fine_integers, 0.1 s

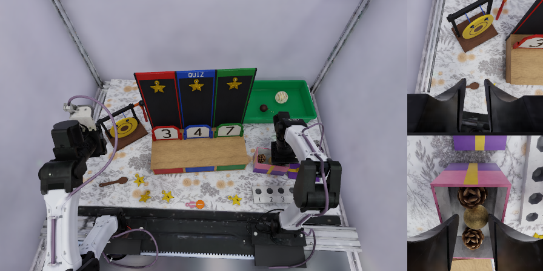R 290 -312 87, -1 -29 -96, -100 8 -2, 44. L 226 338 304, 81 12 -58, 14 -99 -1, 28. Camera -148 -20 999, 51 1 -86, 4 -100 1
29028,-31172,8659,19776,-21538,3047,4420,22587,33837,30358,-27222,-1895,-14101,2826

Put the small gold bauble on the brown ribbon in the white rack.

28778,-31168,7957,19694,-21378,2867,4498,22608,33852,30361,-27213,-1891,-14116,2838
